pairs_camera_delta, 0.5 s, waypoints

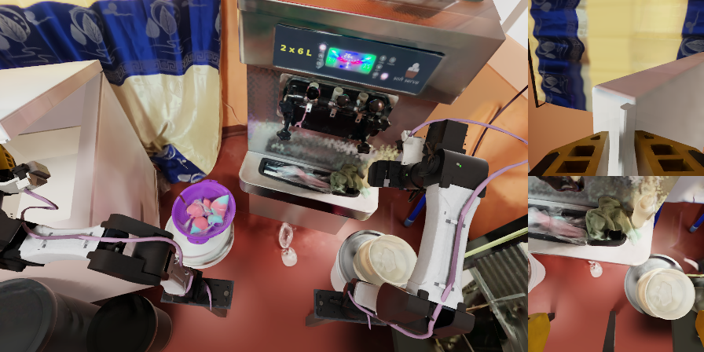R 336 6 686, 4 5 100, 99 10 -4, 94. L -532 -57 519, -13 -95 28, -6 29 95, 17. Camera 890, 2 -53 -85

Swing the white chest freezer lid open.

L: position x=-8 y=-90 z=-50 rotation rx=+7.8 ry=-3.9 rz=-0.6 grip=-1
